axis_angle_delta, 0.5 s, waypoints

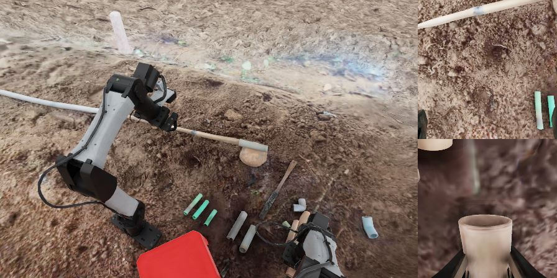R 184 -273 381, -2 -3 -100, 1 -100 3, 32. L 278 313 670, 45 1 -89, 2 -100 -1, 98. Camera -143 -142 1254, 56 35 -75, 53 -85 0

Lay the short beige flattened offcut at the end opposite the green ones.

right position: -0.1 0.0 -1.2; rotation: -0.02 0.99 0.13 0.3; gripper: 2.5
left position: 0.0 0.0 0.0; rotation: -0.71 -0.64 -0.29 0.1; gripper: 9.8
